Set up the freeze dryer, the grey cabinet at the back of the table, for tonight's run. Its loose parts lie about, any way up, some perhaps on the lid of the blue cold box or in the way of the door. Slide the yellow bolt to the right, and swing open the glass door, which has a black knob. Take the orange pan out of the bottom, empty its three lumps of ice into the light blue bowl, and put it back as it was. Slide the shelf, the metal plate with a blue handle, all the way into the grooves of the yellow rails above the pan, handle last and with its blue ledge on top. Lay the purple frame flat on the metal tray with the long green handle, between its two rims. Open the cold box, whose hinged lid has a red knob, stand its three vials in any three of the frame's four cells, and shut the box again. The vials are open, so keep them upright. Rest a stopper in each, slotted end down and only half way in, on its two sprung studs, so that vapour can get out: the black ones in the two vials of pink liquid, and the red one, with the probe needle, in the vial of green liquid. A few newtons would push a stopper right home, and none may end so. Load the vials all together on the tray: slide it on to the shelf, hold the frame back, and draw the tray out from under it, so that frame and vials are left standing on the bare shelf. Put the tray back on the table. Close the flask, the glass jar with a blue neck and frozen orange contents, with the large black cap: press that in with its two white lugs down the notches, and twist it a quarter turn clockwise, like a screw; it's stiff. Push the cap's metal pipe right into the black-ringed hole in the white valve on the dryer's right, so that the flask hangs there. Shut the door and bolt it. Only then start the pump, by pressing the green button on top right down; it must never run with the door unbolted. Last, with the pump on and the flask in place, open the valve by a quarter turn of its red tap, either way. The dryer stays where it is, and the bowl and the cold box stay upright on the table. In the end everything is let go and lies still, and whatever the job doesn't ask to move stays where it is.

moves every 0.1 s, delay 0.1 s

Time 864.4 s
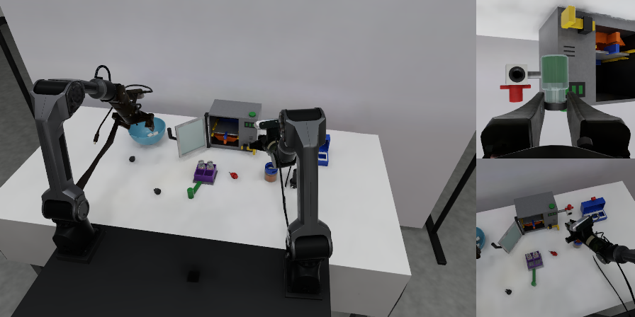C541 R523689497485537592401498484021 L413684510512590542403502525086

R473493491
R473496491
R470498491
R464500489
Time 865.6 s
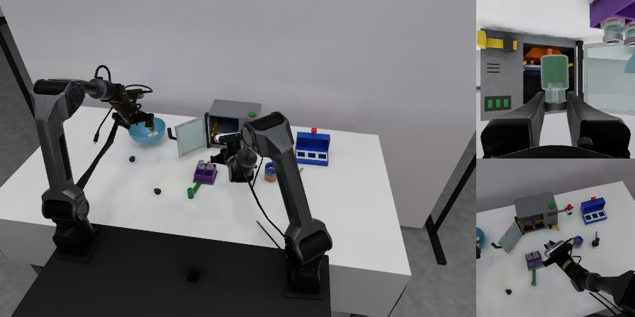C541 R491695486485538591401499484021 L413684510512590542403502525086

R473501495503501501500
R476500496503501501500
R479499497503501501500
R479499497503501501500
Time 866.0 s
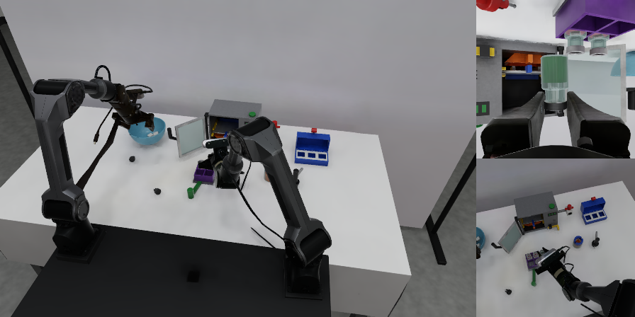C541 R482698483485538591401499484021 L413684510512590542403502525086

R482498498503501500500
R486500500501501503500
R489502501500501505500
R493503502498501507500
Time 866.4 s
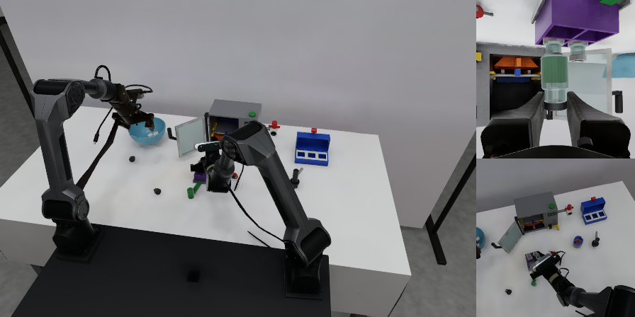C541 R477700481484538591401498484021 L413684510512590542403502525086

R495502502499501506500
R497503502497500507500
R498504503496499508500
R499505504495499509500
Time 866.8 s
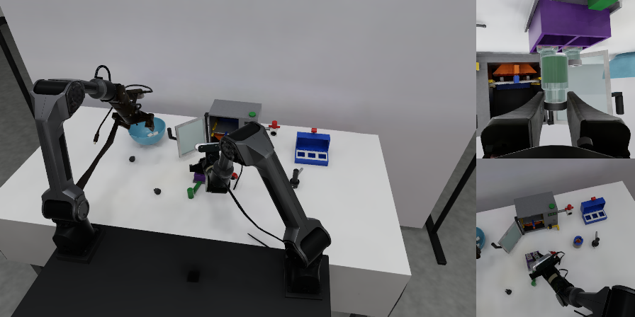C541 R476702481482541590402490485021 L413684510512590542403502525086

R501506505495500510500
R502504504496500507500
R501501503498500505500
R500499503
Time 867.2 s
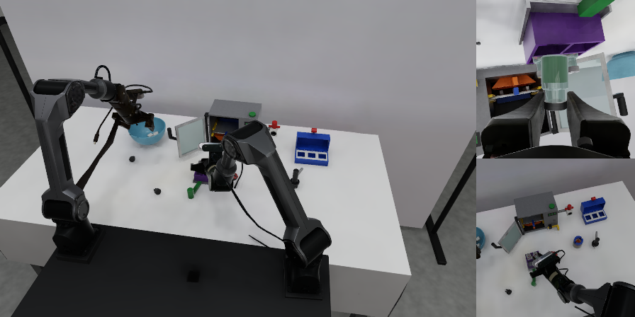C541 R476704482479544587403481486021 L413684510512590542403502525086

R500498503
R501498503
R501498503
R501498502
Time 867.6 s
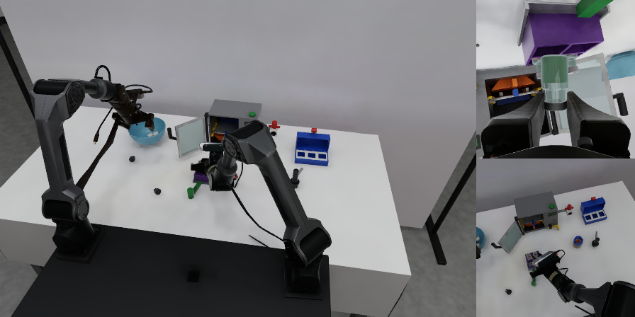C541 R476704482478544587403481486021 L413684510512590542403502525086

R500498502
R499498501
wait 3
R500502500
R500504500
R500506500
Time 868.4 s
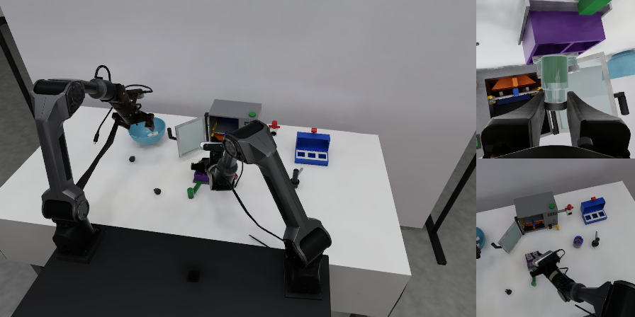C541 R476705482478544587403480486021 L413684510512590542403502525086

R500506501
R501503502
R502500503
R503499503
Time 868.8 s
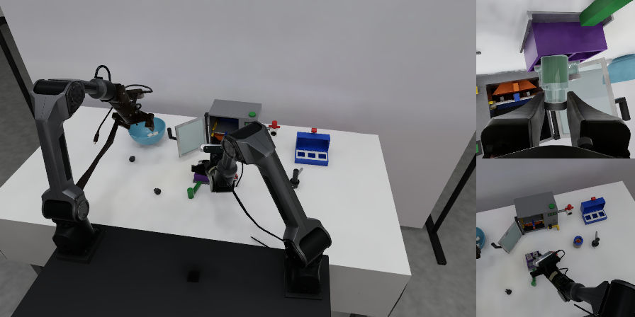C541 R476707482478545587403480486021 L413684510512590542403502525086

R504499504
R502500502502500499500
R500501501503500498500
R498501499505501494500
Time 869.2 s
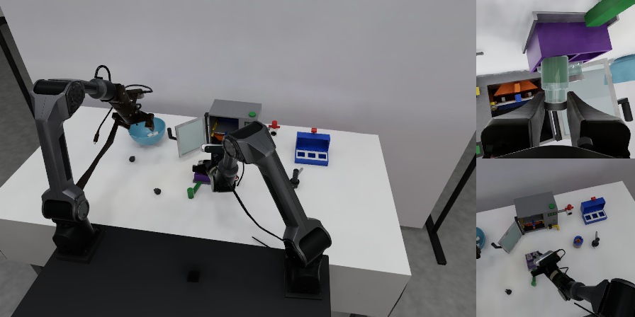C541 R477707483478544587403481486021 L413684510512590542403502525086

R495500497508501491500
R494500496510501487500
R494499495512501486500
R496498497509500490500
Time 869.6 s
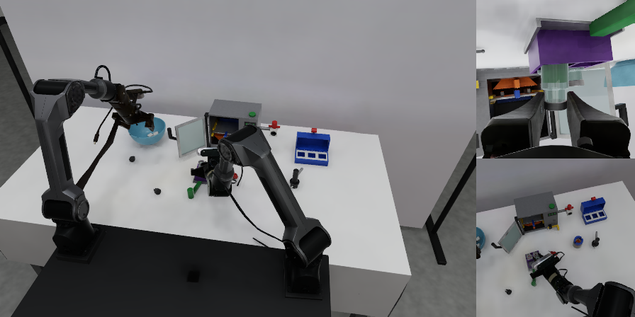C541 R475708482483539590401493485021 L413684510512590542403502525086

R499497498506501494500
R500497500503501498500
R501497500
R500497500
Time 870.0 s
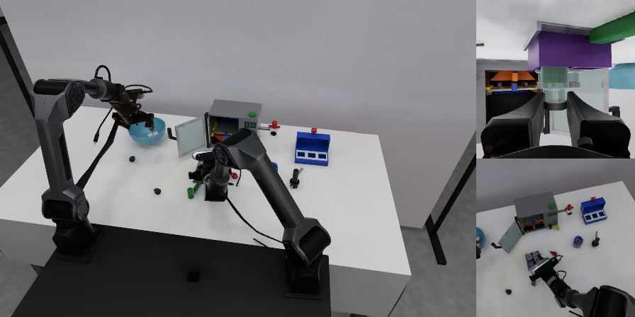C541 R475708482485537592401498485021 L413684510512590542403502525086

R500498499
R500498499
hold
hold
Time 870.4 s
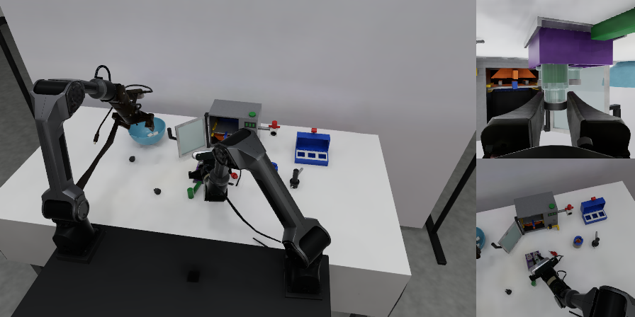C541 R475707482485535592401498485021 L413684510512590542403502525086

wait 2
R500504500
R500507500
R500507500
R499507500
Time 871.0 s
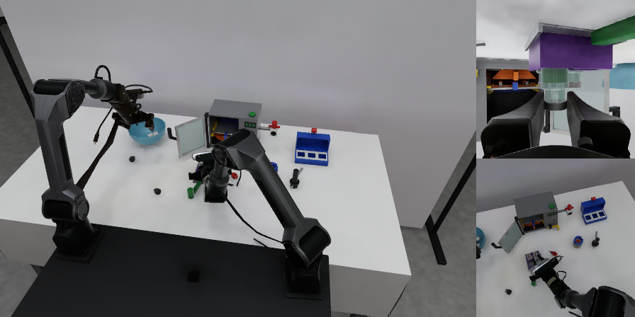C541 R475709481486536592401499485021 L413684510512590542403502525086

R498506500
R497505500
R497505501
R497505501
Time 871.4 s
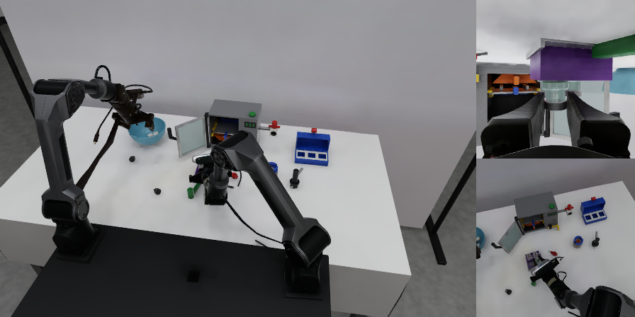C541 R475711481486536592401500485021 L413684510512590542403502525086

R498503501
R498501501
R498500501500499501514
R498500501500499501506
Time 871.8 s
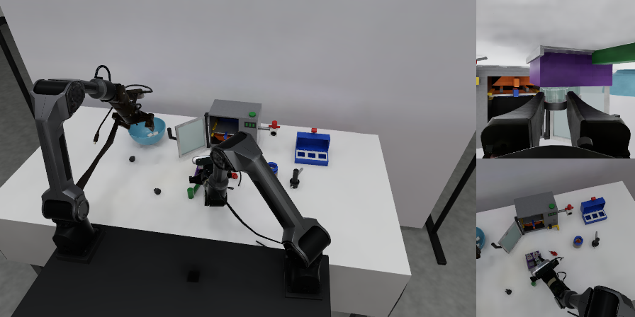C541 R475712481486535592401500485025 L413684510512590542403502525086

R498500501
R498500501
hold
hold
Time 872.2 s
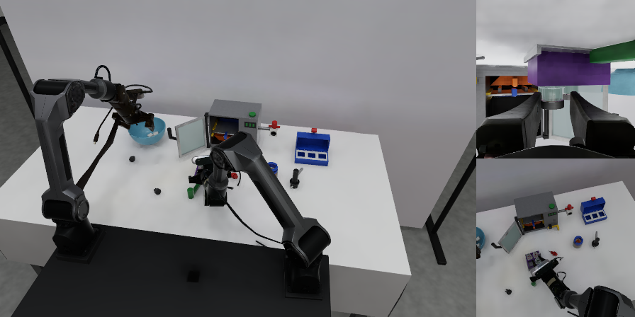C541 R474712481485535592401499485028 L413684510512590542403502525086

hold
hold
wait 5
R501488500
R501477500
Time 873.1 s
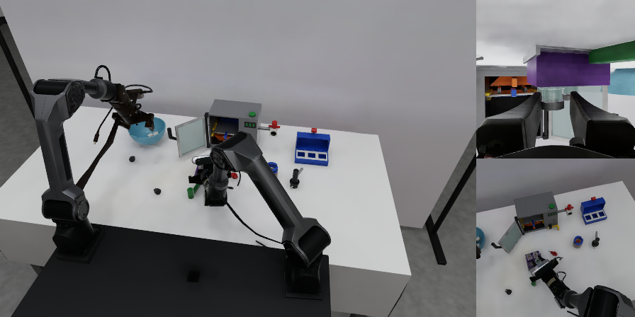C541 R475712482485535592401499484028 L413684510512590542403502525086

R511468503496501501500
R521465506493502501500
R534475510489503501500
R539485512487503501500
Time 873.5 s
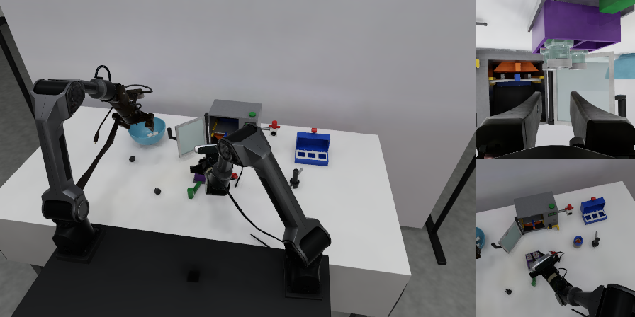C541 R479700485486538591401495487028 L413684510512590542403502525086

R541492512486503502500
R527497506490501501500
R527496505490501501506
R530495506490502502506
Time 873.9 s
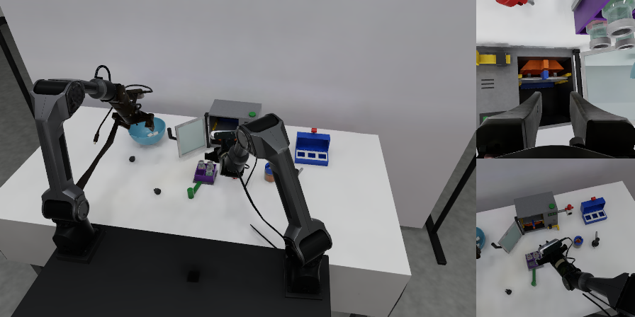C541 R490698489489548587401492491030 L413684510512590542403502525086

R537493509489503502500
R527494507492502502500
R526492508492502502500
R528490510492502502500
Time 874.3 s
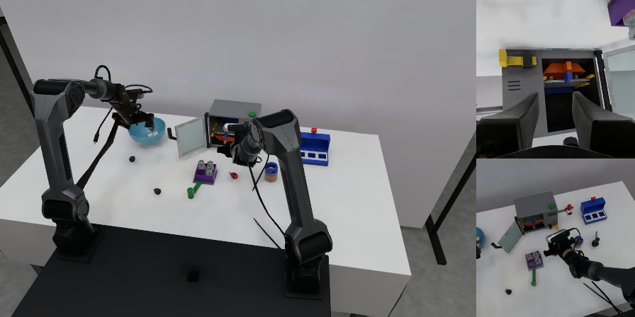C541 R501696492491556582401489496033 L413684510512590542403502525086

R535488512491502502500
R526490508494502502500
R526491508494502501505
R528490509493502501505
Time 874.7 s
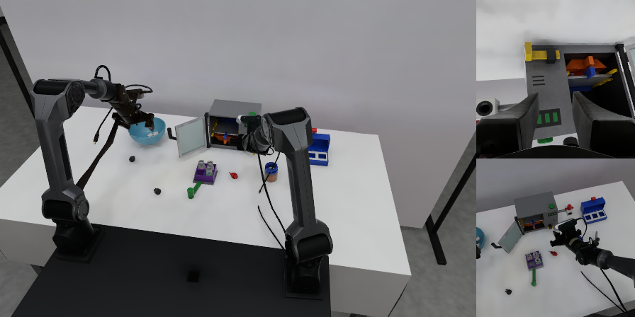C541 R512694496493562578401487501035 L413684510512590542403502525086

R534488511492502500500
R527489508494501500500
R527490508494501500500
R529489509493501500500
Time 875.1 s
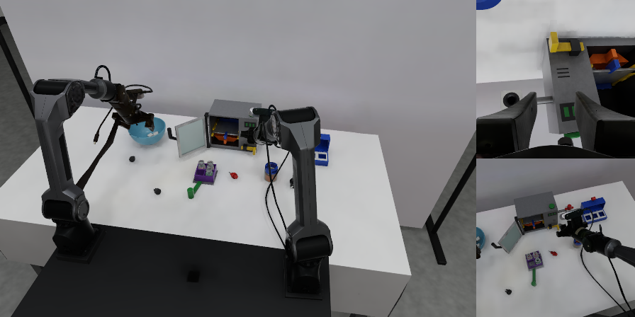C541 R522691500495567574401487504037 L413684510512590542403502525086

R535488511492502500500
R526491507494501500500
R526493506494500500500
R529495507493500500500
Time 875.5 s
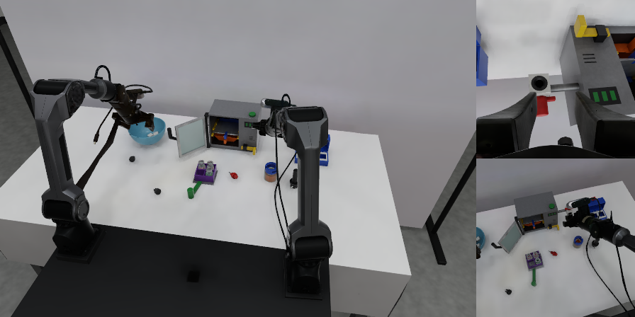C541 R532687504497571570401488508037 L413684510512590542403502525086

R535493510492501500500
R526496506494501500500
R526498505493500499500
R529499506492500498500
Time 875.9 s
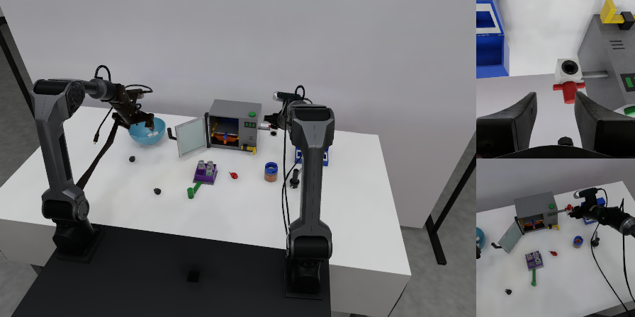C541 R542684508498574567401489510037 L413684510512590542403502525086

R536498509491501498500
R528499505493501499500
R528504505492501498500
R529508506491501498500
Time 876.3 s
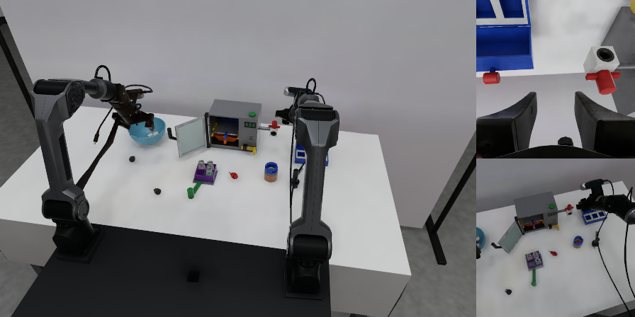C541 R553683512501579562401491513037 L413684510512590542403502525086

R535510508489501497500
R527508503491501498500
R524510502492501499500
R520512502492501499500
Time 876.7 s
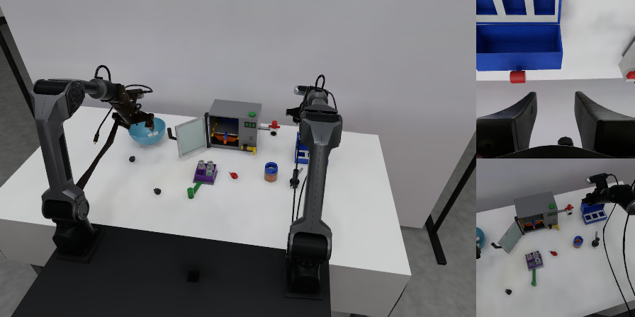C541 R564686515505583555401496515037 L413684510512590542403502525086

R519512503492501498500
R517512501493501498500
R513509500494501499500
R510507499495501499500
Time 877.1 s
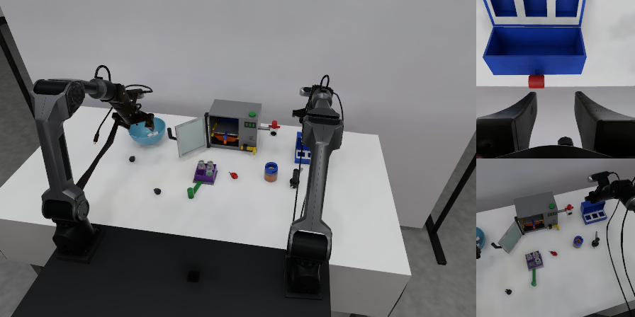C541 R570690517508586550401499516037 L413684510512590542403502525086

R508506499496501500500
R507505499497501500500
R507505499497501500500
R507504499497501499500
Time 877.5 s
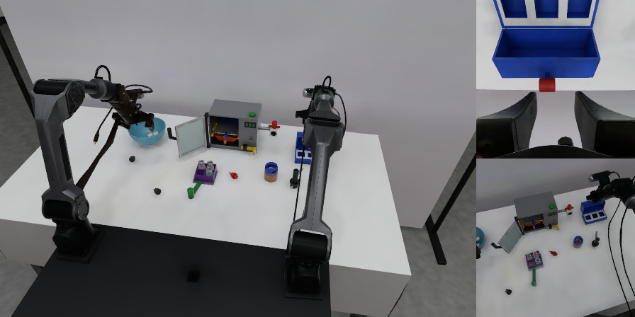C541 R573691518509587548402500518037 L413684510512590542403502525086

R506504499496501499500
R504503499497500500500
R502502498
R500502497
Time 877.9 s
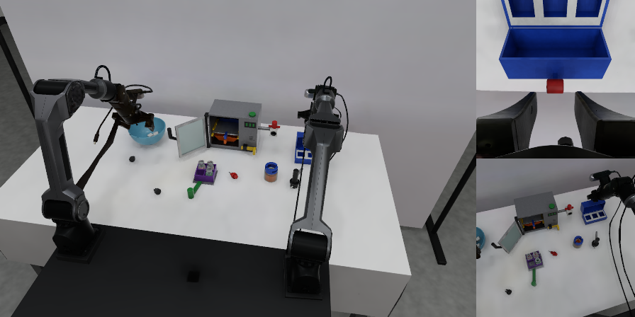C541 R575692518510588546402502518037 L413684510512590542403502525086

R499500497
R497500497
R497500497
R498500498
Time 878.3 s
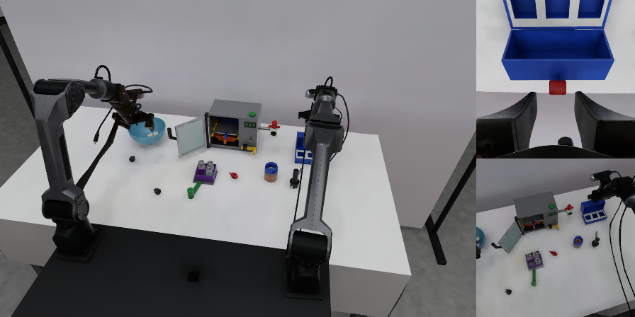C541 R575693518510588546402502519037 L413684510512590542403502525086

R498500498
hold
hold
hold
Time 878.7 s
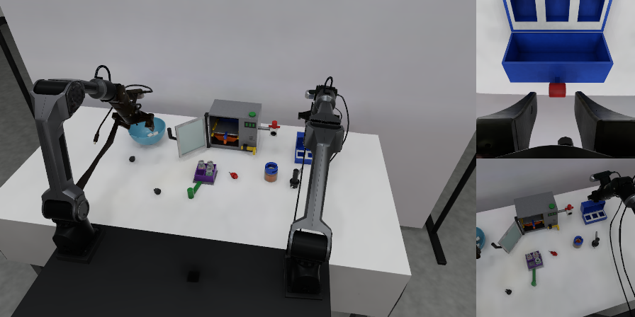C541 R575693517510589545402502518037 L413684510512590542403502525086

R499505503
R500510506
R500512508
R500513508
R499512506
R499511506
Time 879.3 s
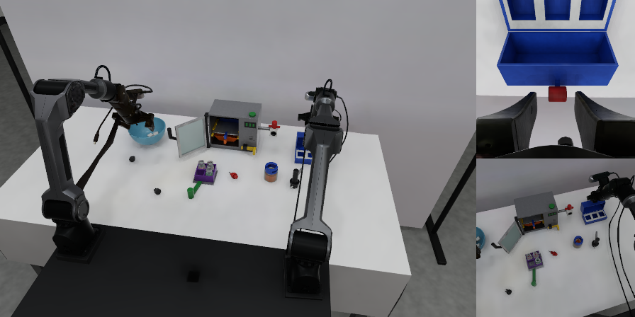C541 R576696519510589545402502518037 L413684510512590542403502525086

R499508505
R499508505
R499508505
R498508505
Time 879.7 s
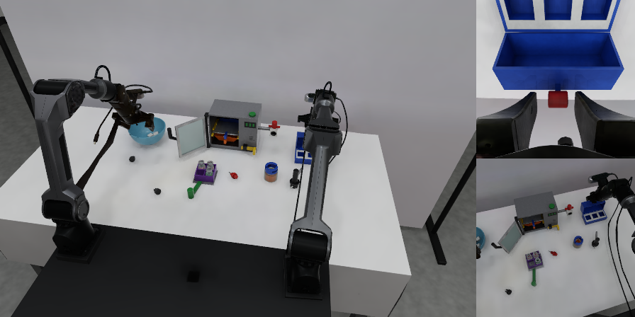C541 R576699521510589545402502518037 L413684510512590542403502525086

R498507503
R498505502
R499503502
R499502502
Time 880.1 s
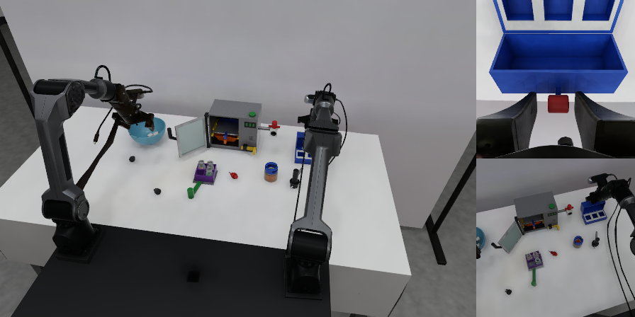C541 R576700521510589545402502518037 L413684510512590542403502525086

R498501501
R498502501
R499502501500500500495
R499501501500500500495
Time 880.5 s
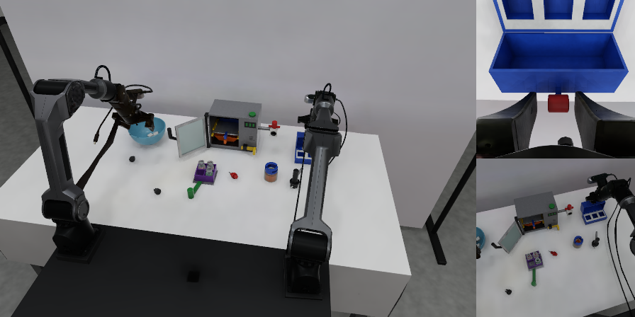C541 R576700521510589545402502518036 L413684510512590542403502525086

R499501501500500500492
R499500500500500500492
R499500500500500500492
R499500500500500500492
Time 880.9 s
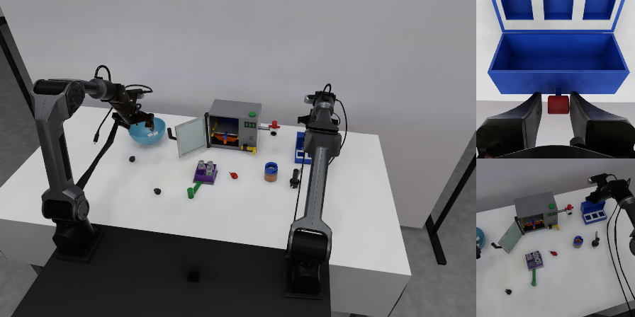C541 R576700522510589545402502518025 L413684510512590542403502525086

R500499500500500500492
R500500500500500500492
R501500500500500500492
R501500500500500500495
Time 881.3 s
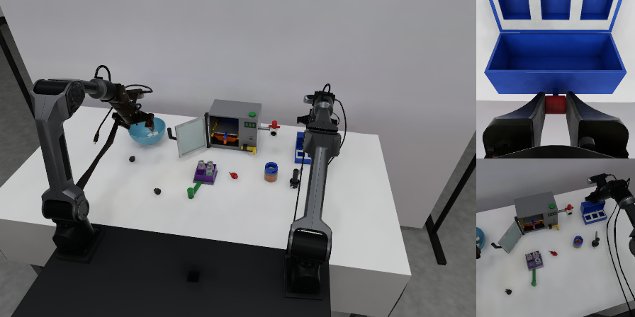C541 R575700522510589545402502518020 L413684510512590542403502525086

R501500500500500500495
R501500500500500500506
hold
hold
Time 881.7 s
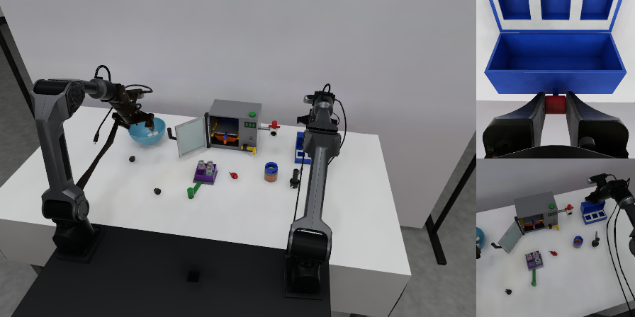C541 R575700522510589545402502518020 L413684510512590542403502525086

hold
R499498496
R499495493
R498494491
R498493490
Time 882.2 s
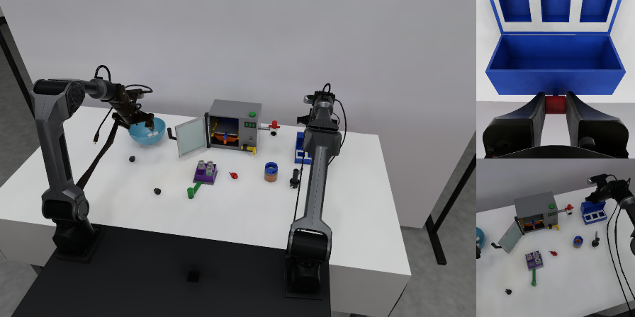C541 R575700520510589544402502518020 L413684510512590542403502525086

R499492491
R499491491
R499490491
R499489492
